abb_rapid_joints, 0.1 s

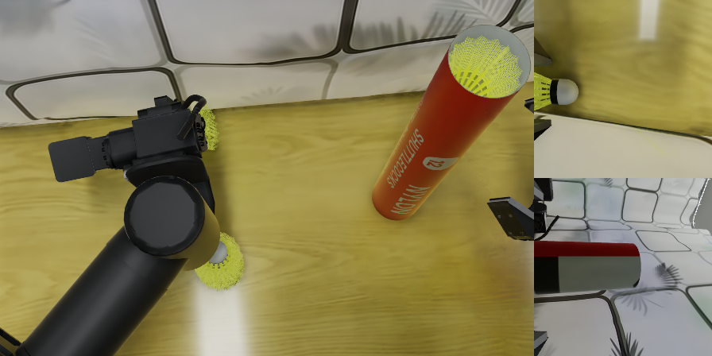R joints 20 -26 -3 -100 -50 -26 65, 345 -225 277, 47 77 43, 85 -52 0, 106. L joints -23 16 -47 -91 115 -50 67, 491 110 36, 43 -4 -90, 90 10 42, 51. Camera 152 27 844, 31 -4 -95, -11 -99 0
T_ROB_R: MoveAbsJ [20.2,-26.2,-3.3,-100.2,-50.3,-26.3,65.4], vmax, fine, tool0;
T_ROB_R: g_MoveTo 106.4;
T_ROB_L: MoveAbsJ [-23.4,15.6,-46.6,-91.1,114.8,-49.6,66.6], vmax, fine, tool0;
T_ROB_L: g_MoveTo 50.6;

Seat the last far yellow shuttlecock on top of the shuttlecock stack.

T_ROB_R: g_MoveTo 106.0;
T_ROB_L: MoveAbsJ [-24.8,16.4,-48.5,-90.2,117.9,-50.7,64.7], vmax, fine, tool0;
T_ROB_L: g_MoveTo 49.8;
